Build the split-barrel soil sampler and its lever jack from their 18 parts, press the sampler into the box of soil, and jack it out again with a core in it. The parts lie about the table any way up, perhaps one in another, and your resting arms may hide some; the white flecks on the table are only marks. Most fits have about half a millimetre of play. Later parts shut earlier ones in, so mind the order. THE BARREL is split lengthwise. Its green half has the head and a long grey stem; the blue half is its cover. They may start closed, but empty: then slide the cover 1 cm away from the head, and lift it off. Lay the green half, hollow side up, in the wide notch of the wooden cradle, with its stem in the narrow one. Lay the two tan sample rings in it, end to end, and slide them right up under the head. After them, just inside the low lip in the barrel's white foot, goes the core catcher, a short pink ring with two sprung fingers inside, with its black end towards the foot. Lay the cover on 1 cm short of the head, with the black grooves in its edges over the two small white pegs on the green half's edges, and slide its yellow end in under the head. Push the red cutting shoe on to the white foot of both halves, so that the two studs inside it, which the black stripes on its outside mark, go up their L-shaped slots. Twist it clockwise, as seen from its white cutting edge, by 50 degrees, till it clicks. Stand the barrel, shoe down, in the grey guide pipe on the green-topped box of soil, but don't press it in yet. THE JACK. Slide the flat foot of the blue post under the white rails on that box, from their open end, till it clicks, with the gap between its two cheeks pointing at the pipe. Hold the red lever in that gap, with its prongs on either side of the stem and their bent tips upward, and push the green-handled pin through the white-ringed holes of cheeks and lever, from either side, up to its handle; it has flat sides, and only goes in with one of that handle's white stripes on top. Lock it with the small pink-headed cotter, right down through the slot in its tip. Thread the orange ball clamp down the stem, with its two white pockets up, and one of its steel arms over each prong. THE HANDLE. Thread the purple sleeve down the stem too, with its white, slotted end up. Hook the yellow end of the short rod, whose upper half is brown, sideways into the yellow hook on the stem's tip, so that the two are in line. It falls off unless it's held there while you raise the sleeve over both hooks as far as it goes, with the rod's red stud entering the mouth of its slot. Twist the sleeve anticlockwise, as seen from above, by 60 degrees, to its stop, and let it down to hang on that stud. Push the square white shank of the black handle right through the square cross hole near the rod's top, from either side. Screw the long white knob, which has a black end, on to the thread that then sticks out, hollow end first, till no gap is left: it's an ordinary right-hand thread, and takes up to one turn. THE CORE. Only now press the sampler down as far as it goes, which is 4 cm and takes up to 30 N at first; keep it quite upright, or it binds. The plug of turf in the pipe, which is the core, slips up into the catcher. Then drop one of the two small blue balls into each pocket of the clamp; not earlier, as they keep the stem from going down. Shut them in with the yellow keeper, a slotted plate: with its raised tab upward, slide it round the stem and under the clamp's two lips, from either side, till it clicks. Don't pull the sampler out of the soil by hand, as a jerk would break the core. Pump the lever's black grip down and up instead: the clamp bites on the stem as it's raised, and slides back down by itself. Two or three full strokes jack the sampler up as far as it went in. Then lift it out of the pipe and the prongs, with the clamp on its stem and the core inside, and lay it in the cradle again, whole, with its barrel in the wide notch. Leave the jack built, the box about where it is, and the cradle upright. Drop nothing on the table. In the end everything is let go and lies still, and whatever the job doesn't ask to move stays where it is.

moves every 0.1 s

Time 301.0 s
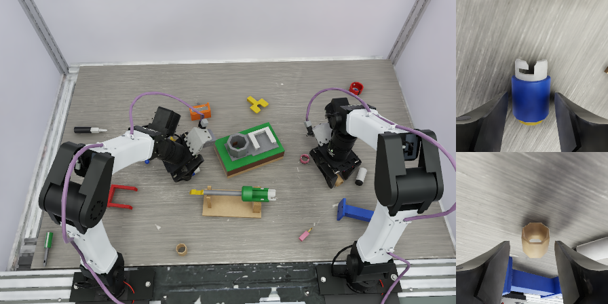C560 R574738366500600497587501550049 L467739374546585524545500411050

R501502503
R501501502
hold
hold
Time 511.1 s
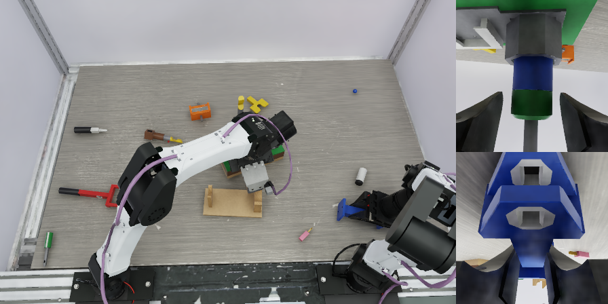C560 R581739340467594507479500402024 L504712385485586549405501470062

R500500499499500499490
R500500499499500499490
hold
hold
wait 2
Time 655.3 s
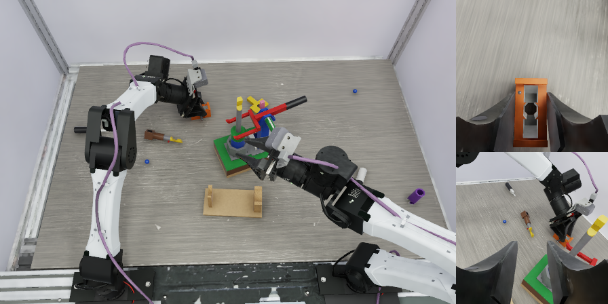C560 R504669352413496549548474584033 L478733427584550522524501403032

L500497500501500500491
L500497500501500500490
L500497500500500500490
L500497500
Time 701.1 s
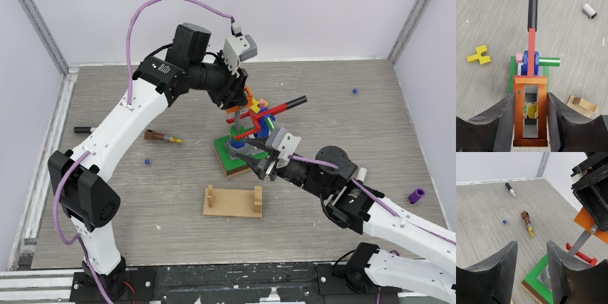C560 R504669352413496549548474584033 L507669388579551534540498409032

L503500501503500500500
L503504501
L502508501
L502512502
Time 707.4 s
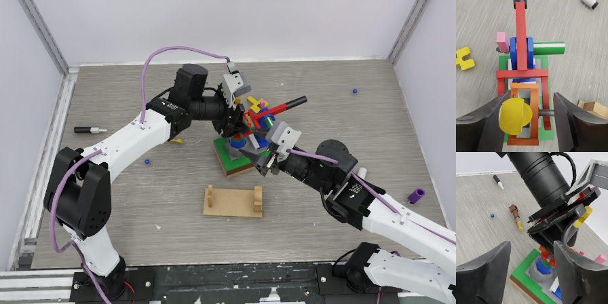C560 R506670357416500554551471580047 L509692386586542530533499406047

R522518528501512485500 L497483497505512486500
R525521529500512484500 L497486496504514486500
R525517528500512485500 L496490496503513488500
R528519529500512484500 L494488497504514487500
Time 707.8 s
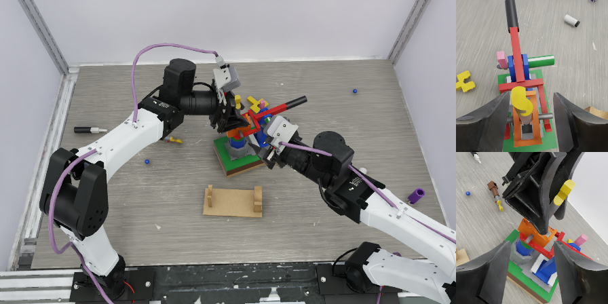C560 R512676365423510562555463575047 L509685386593528522523500403047

R530520528500512482500 L495486498504515487500
R528516525500510484500 L497489497503514489500
R532518525499511483500 L495494498501515489500
R534520524498511482500 L495499498500516489500
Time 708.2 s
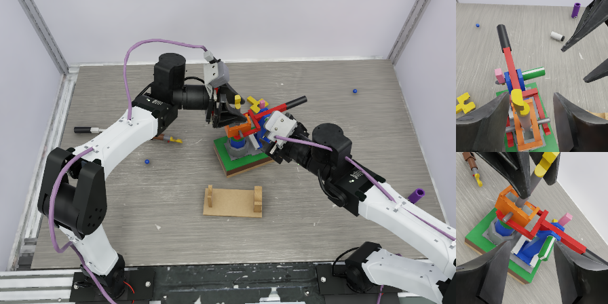C560 R520682372432522570556455569047 L508677384599514509509503400047

R531517521498510484500 L495503500499514491500
R535519521497510482500 L495507502497514492500
R537519519497510481500 L495508502496514493500
R534515517498509483500 L495508503497512494500
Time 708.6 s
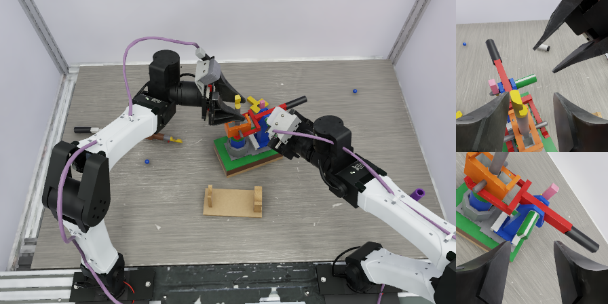C560 R529688378443534575555448565047 L507675383600506496495503400047

R538517516496509482500 L495508507497509495500
R540519515495508481500 L495507510497506495500
R537516513495508483500 L496507511498504496500
R540517511494508482500 L497509511497502498500
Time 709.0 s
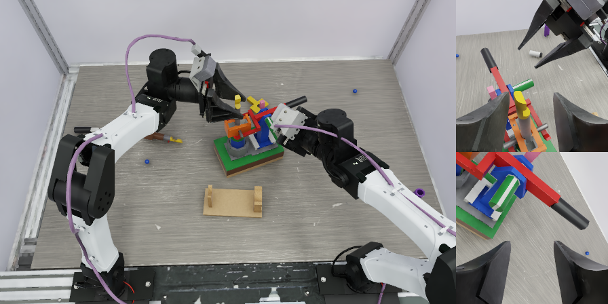C560 R539693382455545577551442563047 L507674383599500488488503401047

R541519509493507481500 L497511510
R538515508494506483500 L497511509
R542516506493507482500 L497514509497498501500
R544517503491506481500 L497516510497498501500
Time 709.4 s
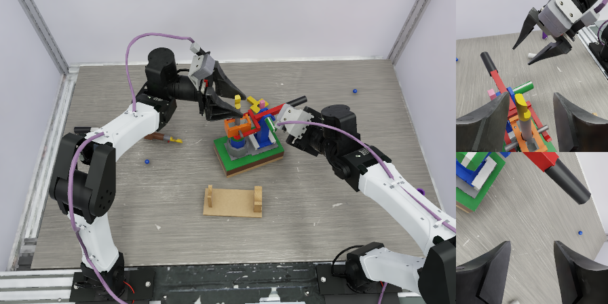C560 R549698385467555577545438564047 L507673383599499487487504401047

R539514503492505483500 L497516509497498501500
R543515501490506482500 L498513507497498501500
R544517498489505482500 L499508503
R540514497490504484500 L500503500
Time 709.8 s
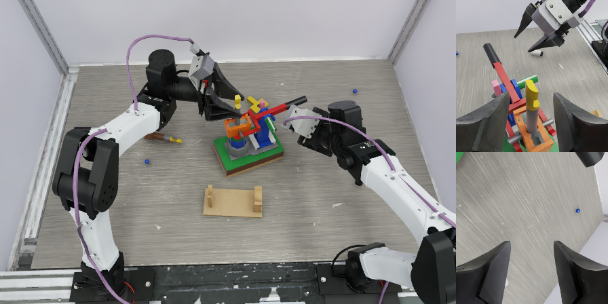C560 R560703386480565574539436566047 L506676386599499488488501401047

R543514494488504483500
R544515491486504482500
R539512492488503484500
R543514489486503484500
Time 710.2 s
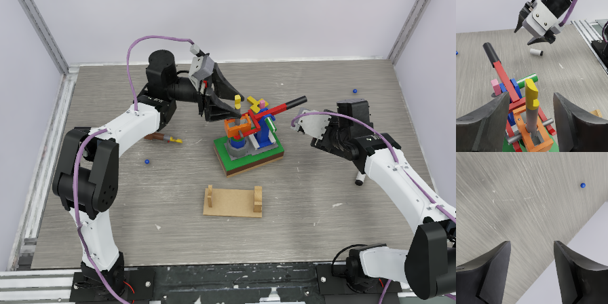C560 R571707385493573568533438571047 L506677386599499488488501401047

R545514485484503484500
R540512486485502486500
R541512483483502486500
R541512479482501486500 L500498499
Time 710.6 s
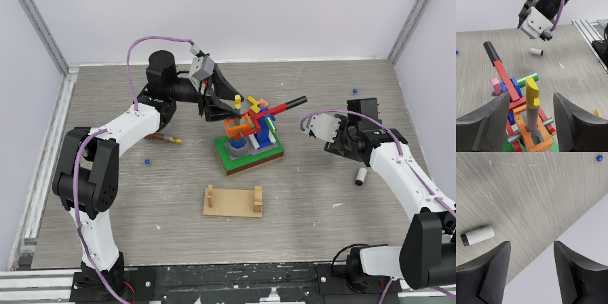C560 R582710383504581559528443577047 L506677386599499489489501401047

R537510480483501488500 L500498499
R539510476481501488500 L500498499
R540511473479500488500 L500498499
R534509475481500490500 L500498499
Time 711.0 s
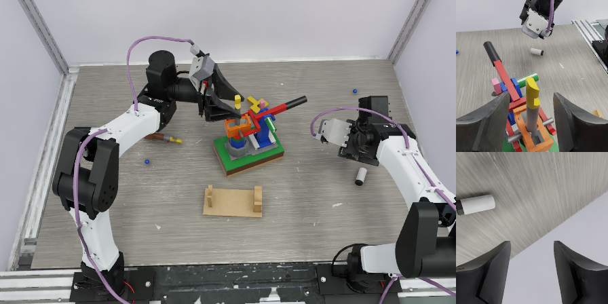C560 R593713379514587547524451584047 L506677386599499489489501401047

R536510471479500490500 L500498499
R536509467477499491500
R531507471479499492500
R533508466477498493500
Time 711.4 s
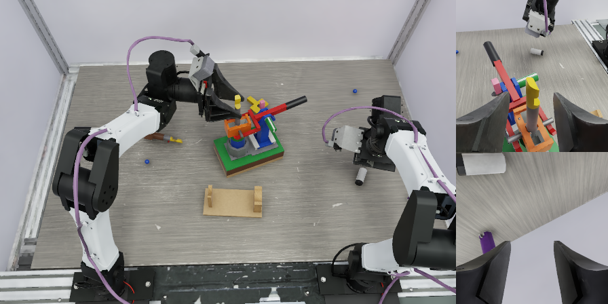C560 R603715373522592533521463590047 L506677386599499489489501401047

R532508463475497494500
R528507466478498495500
R524508466479498496500
R518509466480497498500
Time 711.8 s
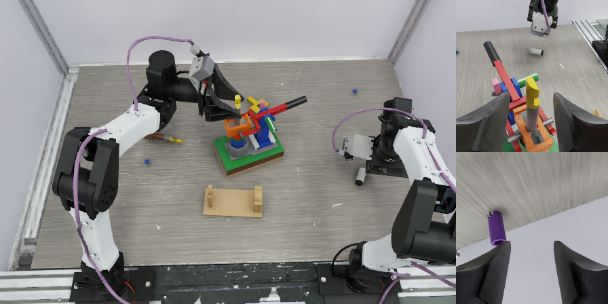C560 R610717367526595520519475595047 L506677386599499489489501401047

R518511465479497500500
R518512464479498500500
R513510469481498500500
R510510473484498501500
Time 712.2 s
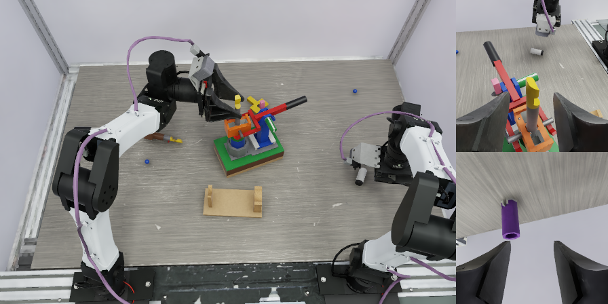C560 R616720361527596507518488598047 L506677386599499489489500401047

R509510476486498501500
R509511477488498501500
R508511478488499501500
R506512478489499501500
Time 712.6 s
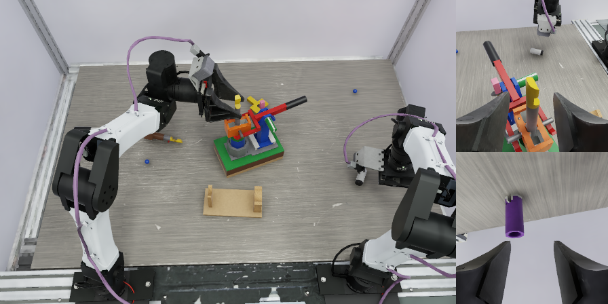C560 R618722359527596504517492598047 L506677386599500489489500401047

R504511479489499502500
R504512480490499502500
R504513482491499501500
R503514483492499501500
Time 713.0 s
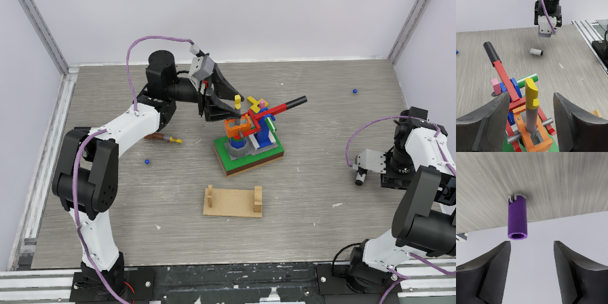C560 R620723358527596502516494599047 L506677386599499489489500401047

R502513483492500501500
R501509485492500501500
R501507485493500501500
R501506485492500501500
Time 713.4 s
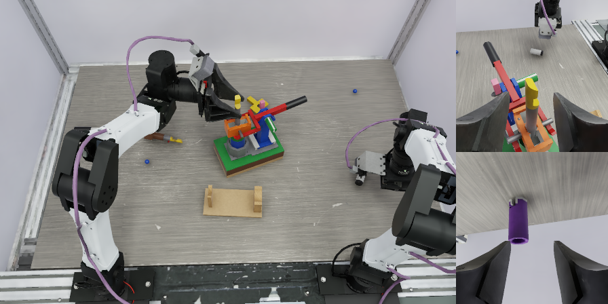C560 R620725358526596501516495599047 L506677386599499489489500401047

R501506485493500501500
R500505486493500501500
R499504488494500501500
R498502491496500501500
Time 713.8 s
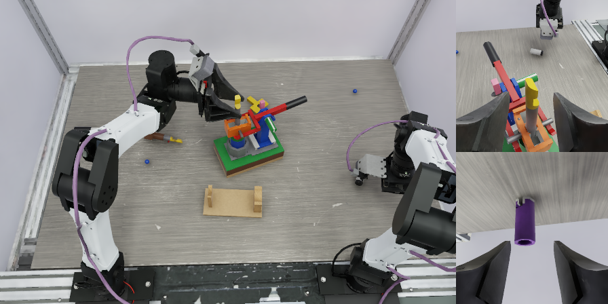C560 R621726356527596497516498599047 L506677386599499489489500401047

R498501494
R499501497
hold
hold
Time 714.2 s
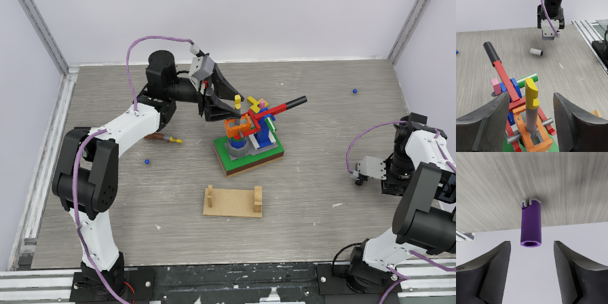C560 R620726354526596495516501599047 L506677386599499489489500401047

hold
hold
R502504501501504500500 L500500500500500500460
R503509500501507500500 L500500500500500500460
R505514500501509500500 L500500500500500500472
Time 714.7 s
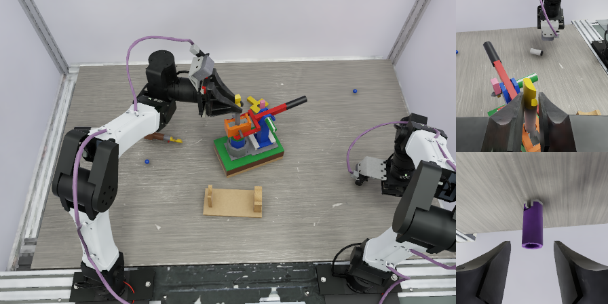C560 R621727354526596494517502599047 L506677386599499489489500401014

R506516501502509499500 L500500500500500500494
R506514502503508499500 L500500500500500500494
R506511503503506499500 L500500500500500500494
R506509504504505498500
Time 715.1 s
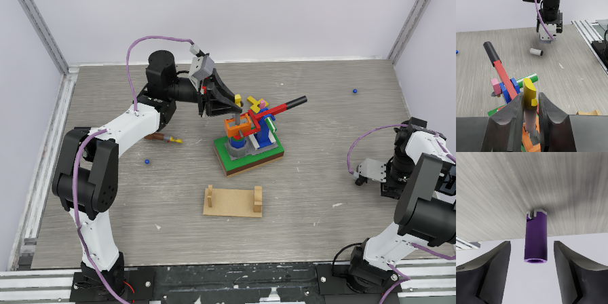C560 R622732353525597491523503597047 L506677386599499489489500401014

R506509504503504499500
R505508503503503499500
R505507504503502499500
R505507504503502499500
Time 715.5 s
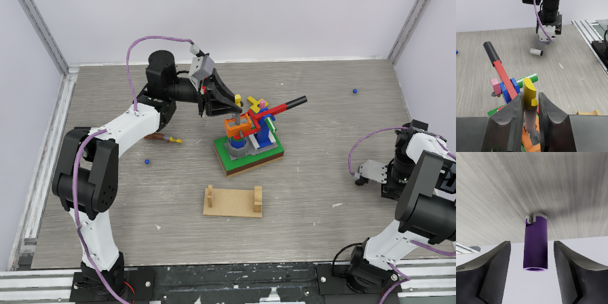C560 R623734352525597491525502597047 L506677386599499489489500401014

R503506504503501499500
R503504504
R502502504
R502501505
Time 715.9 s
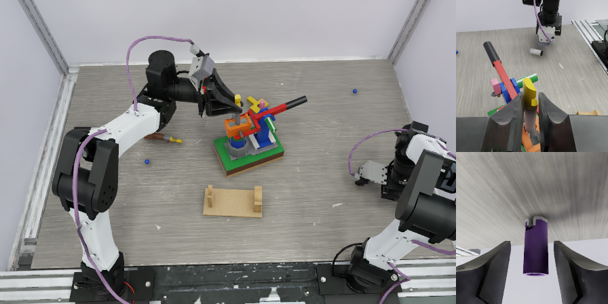C560 R624735352525596492525502597047 L506677386599499489489500401014

R502501505
R501501505
R501501504
R500501502
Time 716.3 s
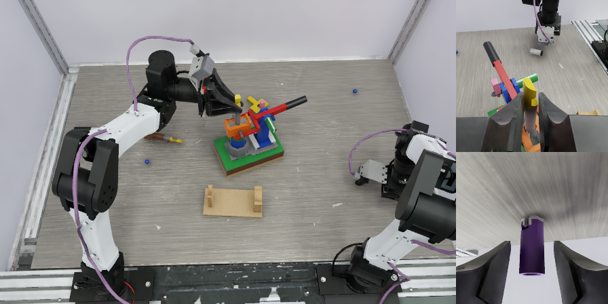C560 R624735353526596493525500597047 L506677386599499489489500401014

hold
hold
R499500500500500500466
R499500500500500500466
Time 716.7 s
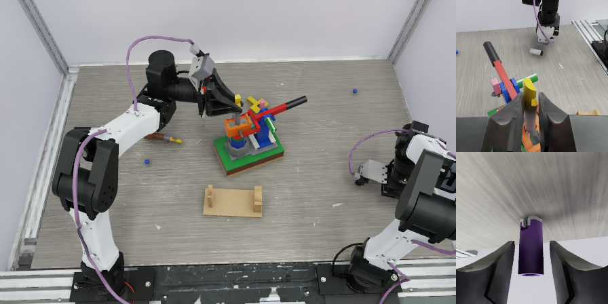C560 R624735353526596494525500597031 L506677386599499489489500401014

R499500500500500500475
R499500500500500500490
R499500500500500500490
R499500500500500500490
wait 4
R501492504 L501500504500492500490
R502484507502500499490 L503500507500484499490
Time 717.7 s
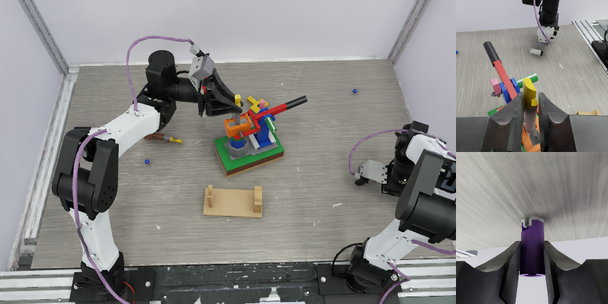C560 R624735353526596493525500597024 L506677386600500490490500400014

R500475506502501500490 L502500508500477499490
R498466505503502500490 L500500509500473499490
R490459498505508501490 L499500511500473499490
R481455489506513502490 L498500511500474499490
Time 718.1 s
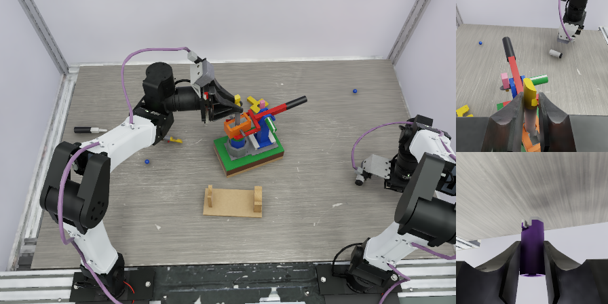C560 R624728353526596494529499596024 L506677386599500513513500401014

R477460485505514503490 L498500510500477499490
R471465479505518505490 L497500510500476499490
R469469475504521506490 L497500510501475498490
R474476479504518505490 L497500509501479498490
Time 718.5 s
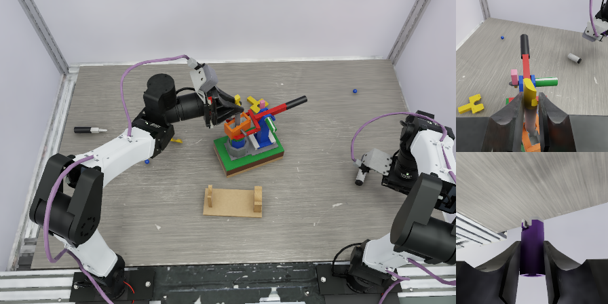C560 R618720347523597494543496590024 L505677387595500533533500405014

R475478481504520505490 L496500510501477498490
R476481483505523505490 L496499510500475498490
R476484486505526505490 L495500510500471498490
R476486488506528505490 L494500510500469498490
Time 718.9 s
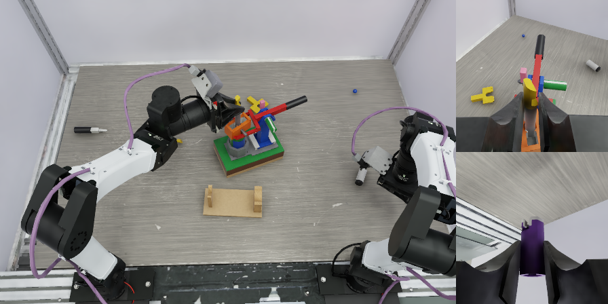C560 R613717342518598492558496581024 L505677387587501549549501413014

R477488492505529504490 L493500510500469498490
R479490495505529504490 L492500510500468498490
R481491498505530504490 L492496510501468497490
R482493499505530505490 L491492511501468496490
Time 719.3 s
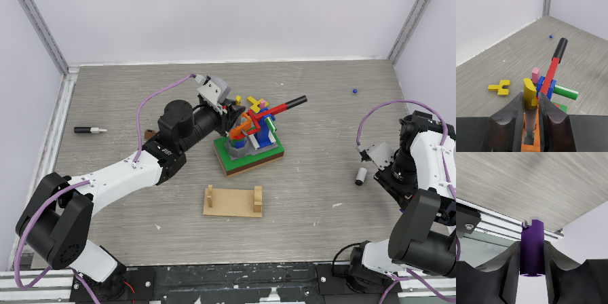C560 R608715338513599490579496561024 L505677388569501572572501431014

R483496501504531505490 L490491510501468496490
R483498503503531505490 L490491509502467495490
R483499506502531505490 L489491508502467495490
R484499507502531504490 L489491508501467495490
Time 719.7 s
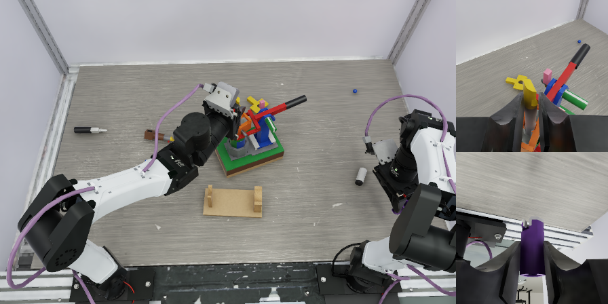C560 R604716338507599488593498537024 L504677387548501588588502452014

R485499509502531504490 L490492510501467495490
R486499509502531504490 L491492509502466495490
R486499511502531504490 L490492509502466495490
R486499511502531504490 L490493508502466495490
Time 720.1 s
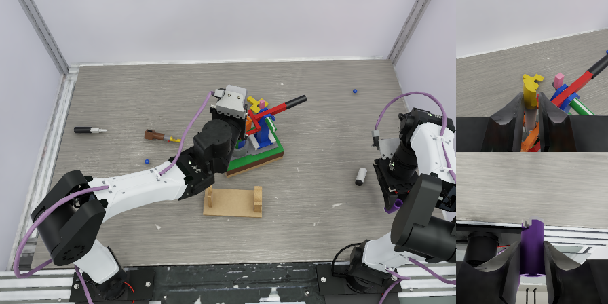C560 R600718339502599487599500512024 L504677388523501597597502476014

R487499512501531504490 L490493507502465495490
R487499513501531504490 L489494505502465496490
R488499515500531504490 L489494504502465496490
R488499515500532503490 L488494504502466496490
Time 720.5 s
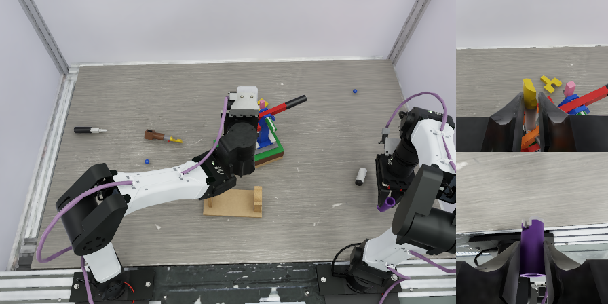C560 R597719341497599485599502488024 L503677388499501600600502501014

R488499516500532503490 L489495503501468496490
R488499516500532503490 L490495502501471496490
R489500517499532503490 L494499501501477497490
R490501518499531503490 L496503501501482498490
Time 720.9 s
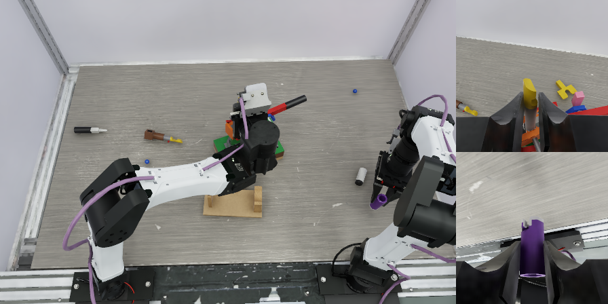C560 R593721343490598483591502459024 L503676388473500596596502527014

R489504517498531503490 L497502501501487499490
R489506516497531503490 L498502501501491499490
R490508517497531502490 L498501501501494499534
R492510517496531502490 L499501502501495499534
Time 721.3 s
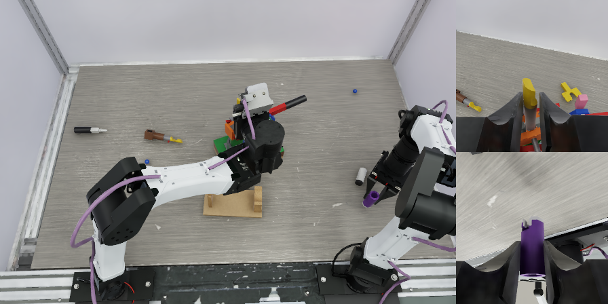C560 R590723345485597482579501439024 L502677387468500595595501532016

R494512515497525501490 L500501502501496499530
R496513512499519501490 L502503502
R497512509500513501490 L502506502
R498511506500509501490 L502508502
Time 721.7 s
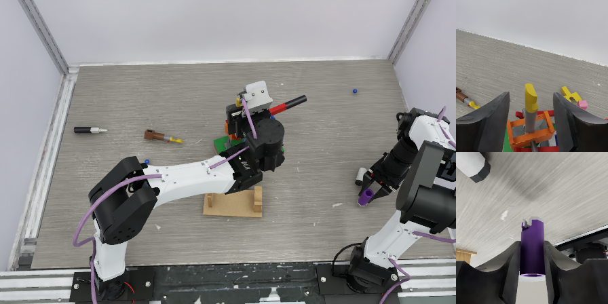C560 R589727348482597482566498425024 L502675387464499593593498536047

R499510506500508502490 L502507502
R499509504501506502490 L501503501
R499509503501505502490
R499508503501503502490
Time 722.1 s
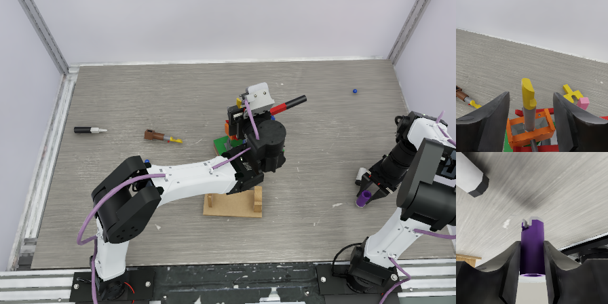C560 R589731348482597482563497422024 L502677388464499593593500536047

R499505503501503502490
R499503503501502502490
R499501502
R499500502
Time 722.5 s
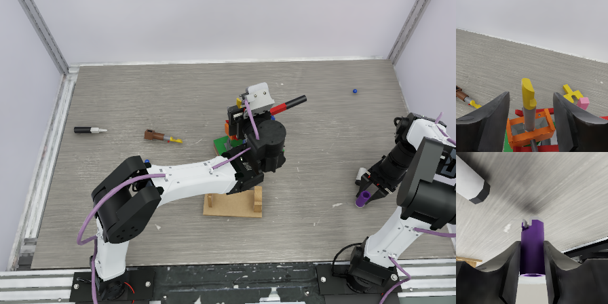C560 R589732349482597482563498422024 L502677388464499593593500536047

R499499502
R499499501
hold
hold
